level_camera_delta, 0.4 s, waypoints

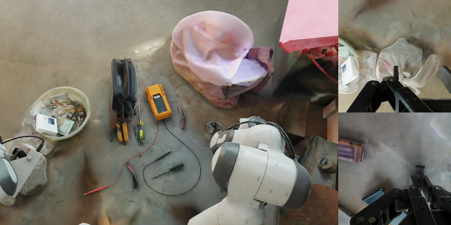R 314 1292 362, 2 100 -1, -79 1 -61, 13. L -504 973 198, -9 99 4, -42 0 -91, 63. Camera 1315, 0 92 40, 100 0 0

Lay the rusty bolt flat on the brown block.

R529430506499513503487 L500500500500500500499
